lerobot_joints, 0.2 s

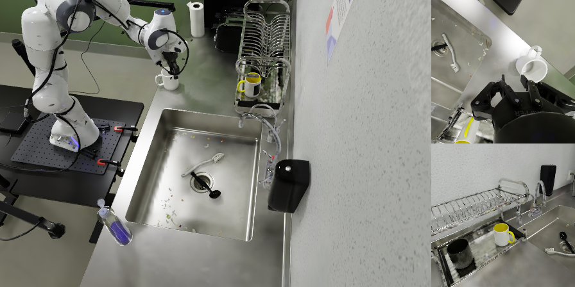R joints 20 17 28 -131 -17 145 25, 355 396 140, 3 -1 -100, -57 82 -2, 49. Camera 751 -725 1194, -9 56 -82, 99 16 0
{"j1.pos": 19.7, "j2.pos": 16.8, "j3.pos": 28.1, "j4.pos": -131.2, "j5.pos": -16.7, "j6.pos": 145.1, "j7.pos": 24.8, "grip.pos": 56}

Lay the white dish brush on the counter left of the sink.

{"j1.pos": 15.2, "j2.pos": 17.5, "j3.pos": 27.0, "j4.pos": -133.5, "j5.pos": -15.3, "j6.pos": 147.7, "j7.pos": 18.4, "grip.pos": 55}
